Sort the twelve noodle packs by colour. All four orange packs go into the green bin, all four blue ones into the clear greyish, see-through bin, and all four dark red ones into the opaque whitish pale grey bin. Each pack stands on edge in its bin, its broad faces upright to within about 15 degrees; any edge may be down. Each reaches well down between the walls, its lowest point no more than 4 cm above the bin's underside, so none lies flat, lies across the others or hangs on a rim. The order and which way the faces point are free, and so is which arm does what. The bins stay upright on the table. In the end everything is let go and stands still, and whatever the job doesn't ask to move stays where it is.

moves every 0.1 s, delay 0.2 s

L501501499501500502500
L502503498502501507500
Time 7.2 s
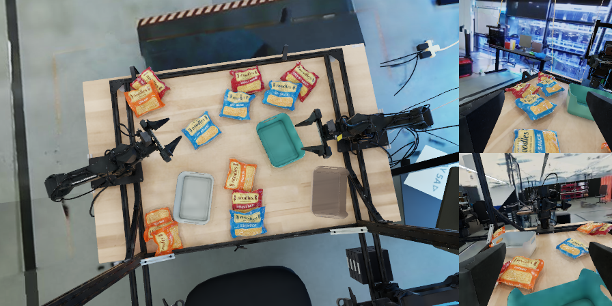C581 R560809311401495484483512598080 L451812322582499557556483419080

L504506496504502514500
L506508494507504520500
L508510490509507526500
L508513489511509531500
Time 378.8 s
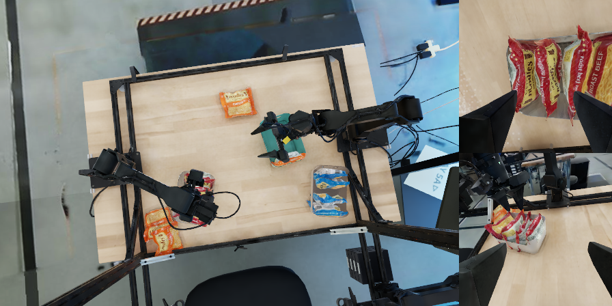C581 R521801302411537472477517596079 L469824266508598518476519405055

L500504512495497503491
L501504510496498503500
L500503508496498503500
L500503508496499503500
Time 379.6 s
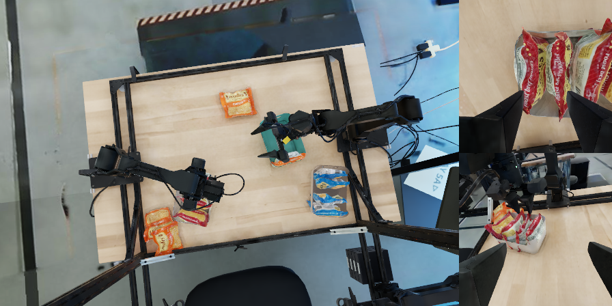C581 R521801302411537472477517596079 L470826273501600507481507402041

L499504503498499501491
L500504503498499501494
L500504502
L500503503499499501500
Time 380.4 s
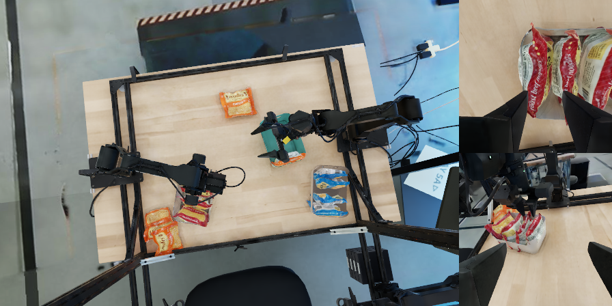C581 R521801302411537472477517596079 L470829276498600503484503401033

L500504502
L501504503499499501500
L500504503
L500502502
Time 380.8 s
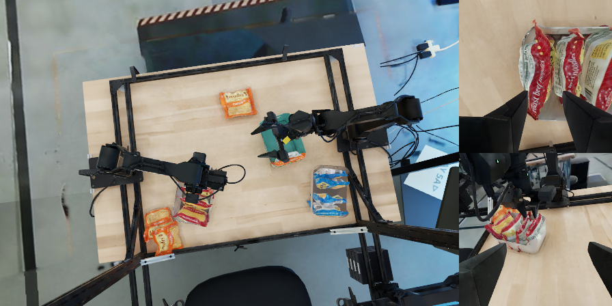C581 R521801302411537472477517596079 L470831277497600501484500401033

hold
hold
hold
hold
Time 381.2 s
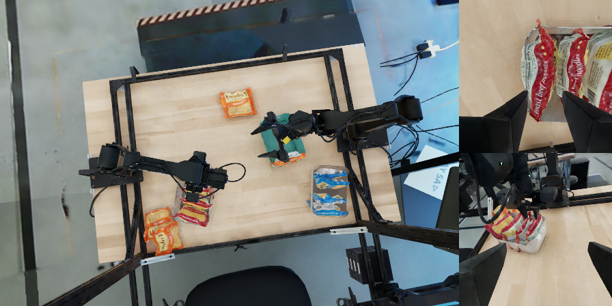C581 R521801302411537472477517596079 L470831278496600501485500401033

hold
L495505500499503501500
L491508501499506500500
L489511502499507500500
L491510502499507500500
L492510501499506500500
L492510501499505500500
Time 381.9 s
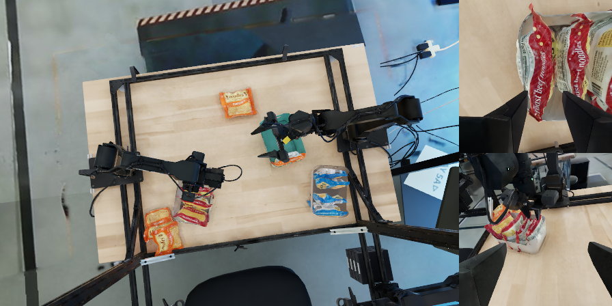C581 R521801302411537472477517596079 L466834278496600499477498403033

L493510501499505500500
L495507500500504500500
L498507500
L500508499
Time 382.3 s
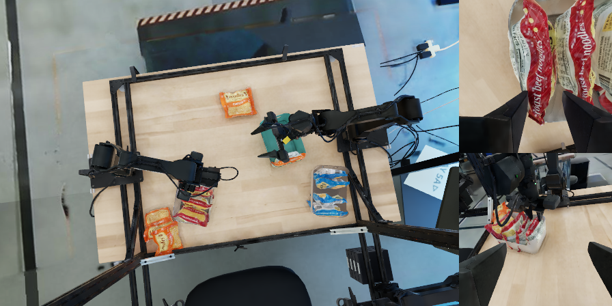C581 R521801302411537472477517596079 L464838278495600498470497405033

L499509499
L499506500
L500505500
L500506500
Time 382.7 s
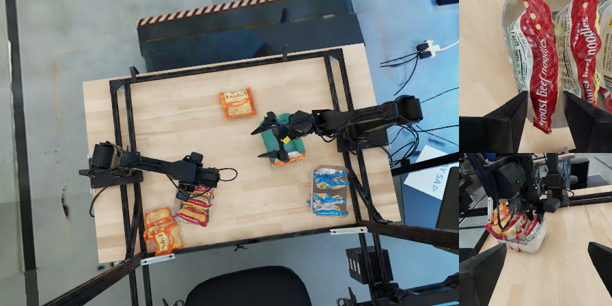C581 R521801302411537472477517596079 L463841278496600499469497405033

L499506499
L500506500
L500505500
L500504500
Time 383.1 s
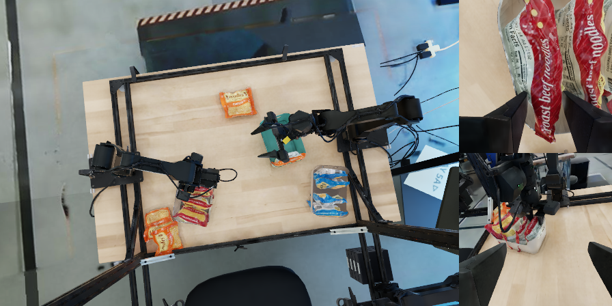C581 R521801302411537472477517596079 L463843278496600499469497405033

L499503500500500501489
L500503501499500500489
L501502501499500500481
L500502501500500500484
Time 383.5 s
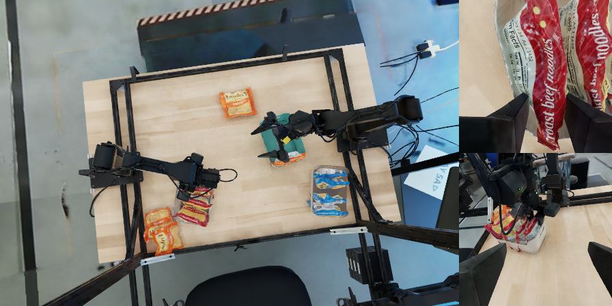C581 R521801302411537472477517596079 L463845278495600499469497405028

L500501501501500500477
L499500501501500500478
L499500499504500500478
L500500499508500499490
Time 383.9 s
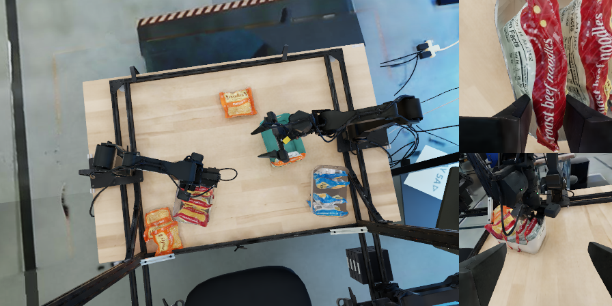C581 R521801302411537472477517596079 L463845278495600498469497405024

L499499498509500498490
L499499499509500498490
L499499500509499499490
L499500499509499499490
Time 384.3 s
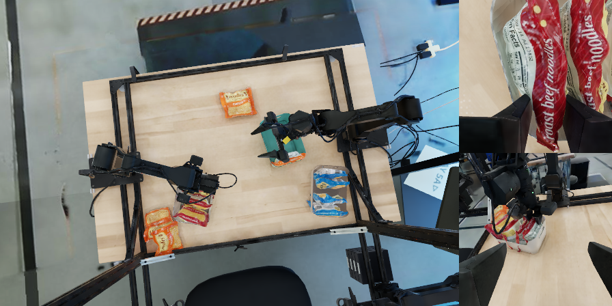C581 R521801302411537472477517596079 L463844277497600507469506405024

L499501500507500499490
L499503500504500500490
L499503500
L499502500
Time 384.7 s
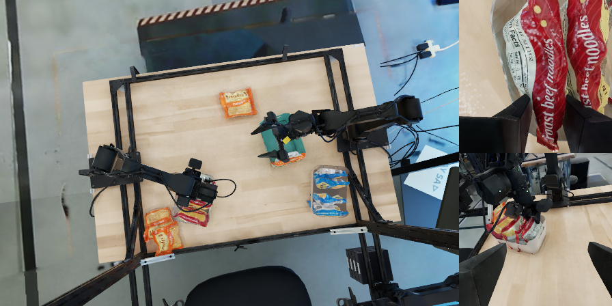C581 R521801302411537472477517596079 L463844277499598517469516406023

L499502501
L499502501
L499501501
hold
L499501503
L500501504
L500501503501500500514
L499501502
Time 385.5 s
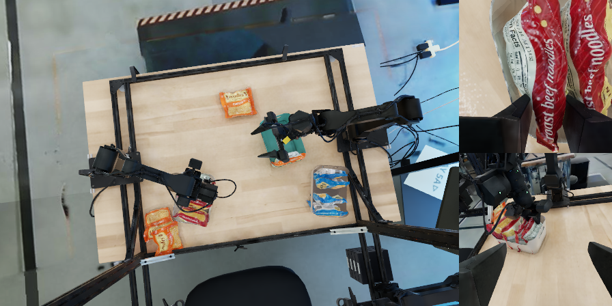C581 R521801302411537472477517596079 L463845277499598518469517406023

L499501502501500500505
hold
hold
hold
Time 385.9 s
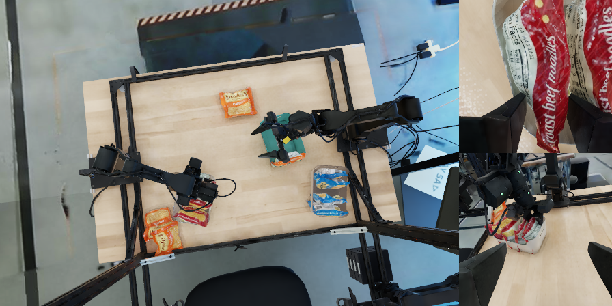C581 R521801302411537472477517596079 L463845278499598519469518407033

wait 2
L500496499
L500492498
L500488498
L499486498
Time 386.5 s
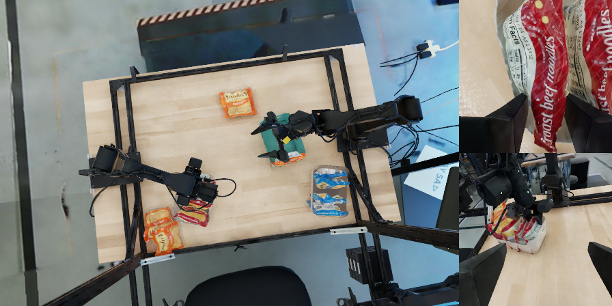C581 R521801302411537472477517596079 L463844278499598519469518407031

L500488498
L500488498500500500510
L500487498499500500510
L500485498500500500507
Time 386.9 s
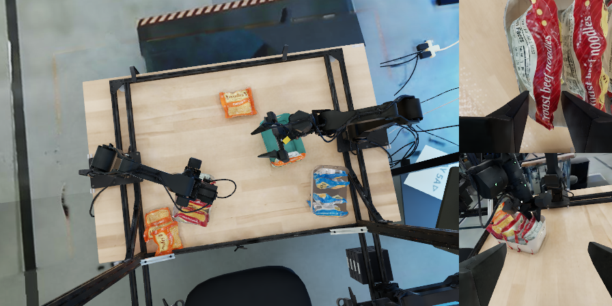C581 R521801302411537472477517596079 L463839277499598519469518407032

L500485497
L500491498
L499495494499499500500
L498497489497498500500
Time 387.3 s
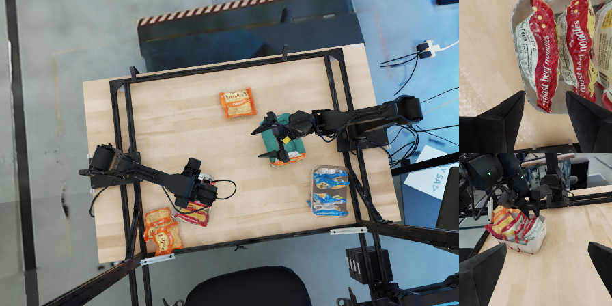C581 R521801302411537472477517596079 L463834276499598519469518407040

L498496485497498501500
L499496485497498501500
L499495485497498500500
L498496487497497500500
